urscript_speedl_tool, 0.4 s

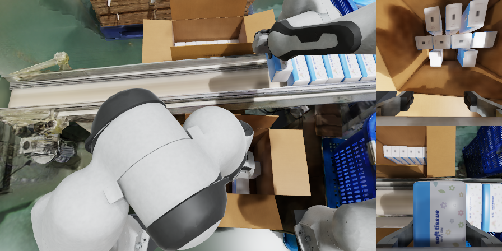R 297 737 531, 5 100 -3, 100 -5 4, 48. L 87 918 139, -15 93 -34, 99 12 -10, 77. Camera 906, -3 94 35, 100 3 0

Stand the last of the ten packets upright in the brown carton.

speedl(in_tool([-0.032, 0.015, -0.039, 0.05, -0.09, 0.08]), a=5) # right
rq_move(110) # right
speedl(in_tool([-0.053, 0.019, -0.103, -0.01, 0.11, 0.13]), a=5) # left
rq_move(1) # left
